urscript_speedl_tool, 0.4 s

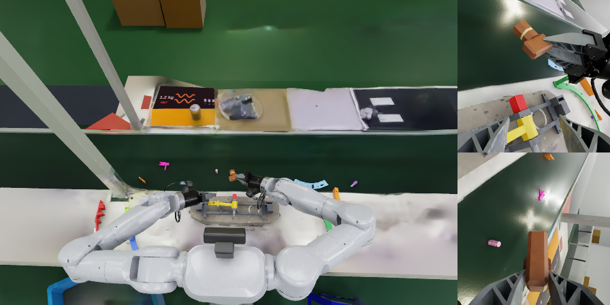R 14 1138 576, -78 40 49, -36 -92 17, 16. L -100 1123 481, 78 49 38, 62 -69 -39, 40. Camera 1317, -2 85 53, 100 2 0

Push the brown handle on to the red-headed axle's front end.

speedl(in_tool([0.040, 0.028, -0.019, -0.24, 0.15, 0.14]), a=5) # right
rq_move(255) # right
speedl(in_tool([0.007, 0.011, 0.000, -0.08, 0.15, -0.31]), a=5) # left
rq_move(131) # left
